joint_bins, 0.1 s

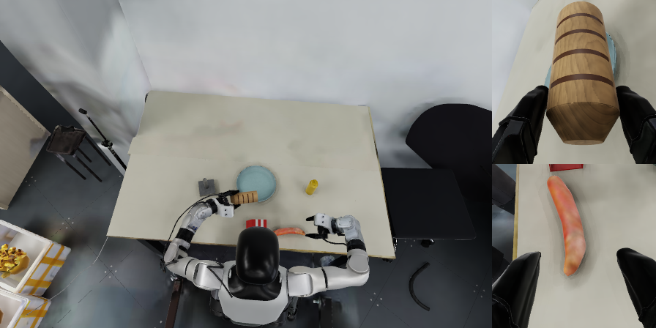R joints -36 -87 50 18 53 -22 75, 227 -214 76, 5 76 -65, 100 -7 0, 59. L joints -28 50 -19 4 2 -23 -36, 325 82 89, 52 -79 -33, -67 -13 -73, 48. Camera -95 42 1193, 47 1 -88, 7 -100 2

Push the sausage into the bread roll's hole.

128 128 128 128 128 128 128 182 129 128 128 128 129 127 129 143
